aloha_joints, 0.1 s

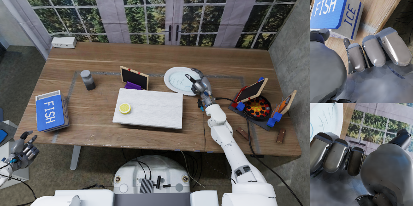R joints -47 -29 -22 -72 35 17 3, 664 -199 136, 49 86 9, -76 38 53, 95, tips -71 -105 234, -75 -221 233, -25 -143 134, -4 -144 128, 9 -151 122. L joints 94 24 -53 -109 -87 59 25, 346 550 94, 88 -46 -10, -10 3 -100, 34, tips -83 137 223, -81 178 223, -40 140 131, -21 144 128, -4 149 121. Camera -2 -2 986, 50 -2 -86, -1 -100 1
[1.646, 0.421, -0.927, -1.909, -1.519, 1.021, 0.439, 0.35, -0.083, 0.137, 0.223, -0.081, 0.178, 0.223, -0.040, 0.140, 0.131, -0.021, 0.144, 0.128, -0.004, 0.149, 0.121, -0.827, -0.510, -0.385, -1.253, 0.619, 0.293, 0.044, 1.00, -0.071, -0.105, 0.234, -0.075, -0.221, 0.233, -0.025, -0.143, 0.134, -0.004, -0.144, 0.128, 0.009, -0.151, 0.122]

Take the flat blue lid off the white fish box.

[1.633, 0.417, -0.915, -1.916, -1.525, 1.016, 0.464, 0.37, -0.083, 0.137, 0.223, -0.081, 0.178, 0.223, -0.040, 0.140, 0.131, -0.021, 0.144, 0.128, -0.004, 0.149, 0.121, -0.827, -0.510, -0.385, -1.253, 0.619, 0.293, 0.044, 1.00, -0.071, -0.105, 0.234, -0.075, -0.221, 0.233, -0.025, -0.143, 0.134, -0.004, -0.144, 0.128, 0.009, -0.151, 0.122]
